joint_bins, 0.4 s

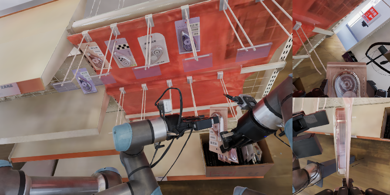R joints 71 -131 117 -58 -64 148, 202 -105 887, -11 50 -86, 11 -85 -51, 3. L joints 25 -113 141 -185 -96 133, 292 -74 927, 29 -87 -39, -52 -49 70, 70. Camera -1 -4 1478, 59 21 -78, 1 -97 -26

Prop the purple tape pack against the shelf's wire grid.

128 128 128 128 128 128 1 127 130 128 126 129 128 205
